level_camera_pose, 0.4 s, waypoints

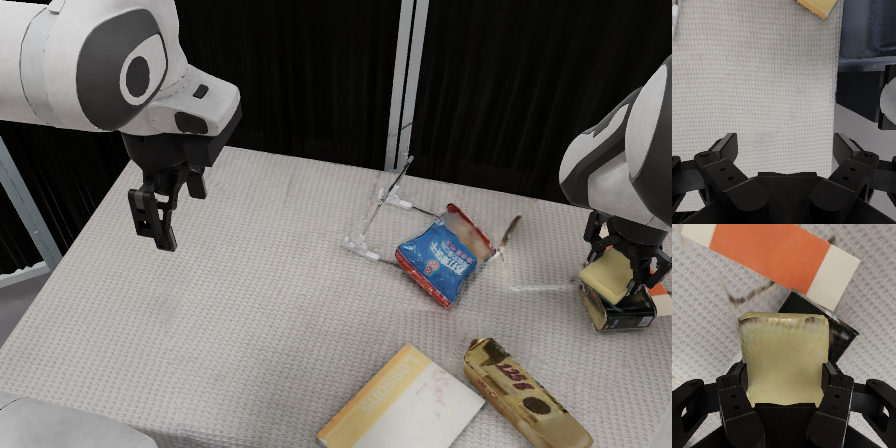R 438 728 588, 0 100 1, 58 1 -82, 58. L -186 516 501, 1 100 -2, -23 -2 -97, 85. Camera 819, 0 72 69, 100 0 0
R609682397500600501558501418058 L454629375501600498477498403085

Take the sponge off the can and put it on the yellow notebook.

R590678383500600500558500418018
